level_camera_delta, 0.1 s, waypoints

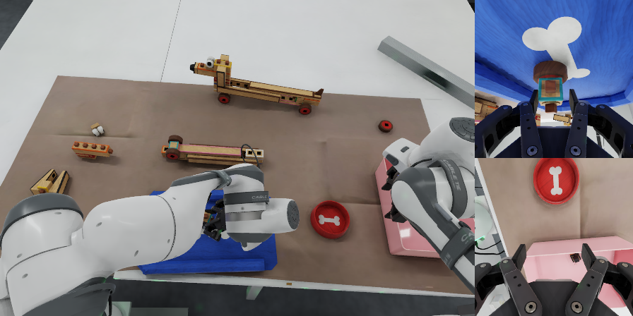R 426 766 317, 0 100 0, 16 0 99, 81. L -83 923 323, -67 71 21, -33 -3 -94, 47. Camera 975, 2 86 51, 100 -2 0

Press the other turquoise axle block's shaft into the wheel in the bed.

R500500500500501500501 L503497503500500499501
